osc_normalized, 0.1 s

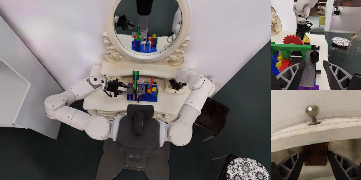R 507 -312 20, 14 -2 -99, 19 98 0, 45. L 357 96 182, 2 -93 -37, -100 -3 2, 37. Camera -199 12 1242, 47 2 -88, 6 -100 1

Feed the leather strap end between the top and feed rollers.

[0.000, 0.000, 0.000, 0.000, 0.000, 0.000, 1.00, 0.000, 0.000, 0.000, 0.000, 0.000, 0.000, 0.05]
